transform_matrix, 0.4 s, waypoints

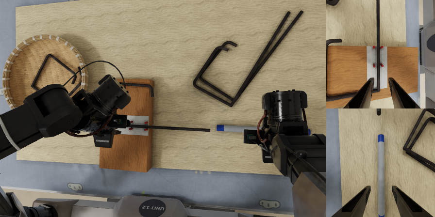R 228 -323 84, 0 0 -100, 100 -6 0, 38. L 251 58 124, -20 1 -98, -98 6 20, 25. Camera 297 -206 736, 0 22 -98, -2 -97 -22
right matrix: 0.058 0.998 0.000 0.228 0.998 -0.058 0.003 -0.323 0.003 0.000 -1.000 0.084; gripper: 0.038
left matrix: -0.059 -0.979 -0.195 0.251 -0.998 0.059 0.006 0.058 0.006 0.195 -0.981 0.124; gripper: 0.025

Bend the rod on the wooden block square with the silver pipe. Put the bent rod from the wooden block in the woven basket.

right matrix: 0.061 0.998 -0.003 0.229 0.998 -0.061 -0.002 -0.322 -0.002 -0.003 -1.000 0.031; gripper: 0.039
left matrix: -0.056 -0.980 -0.190 0.249 -0.998 0.056 0.002 0.061 0.008 0.190 -0.982 0.076; gripper: 0.026
